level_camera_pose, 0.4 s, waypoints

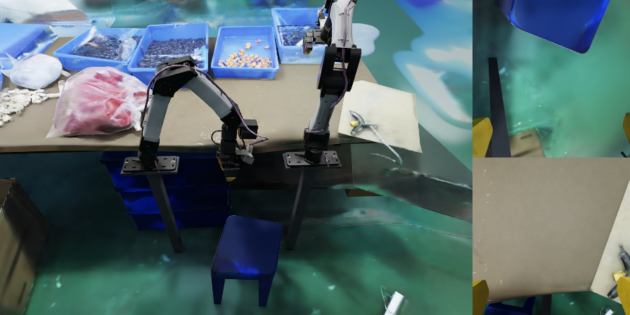R 313 511 1042, -2 89 46, 100 1 3, 94. L -49 839 728, -8 91 -40, 25 -37 -90, 94. Camera 1520, -1 72 69, 100 1 0
R578628510498589546600501503094 L488710432492591460525463410094

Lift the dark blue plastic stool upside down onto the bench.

L507747423500588452491452413094
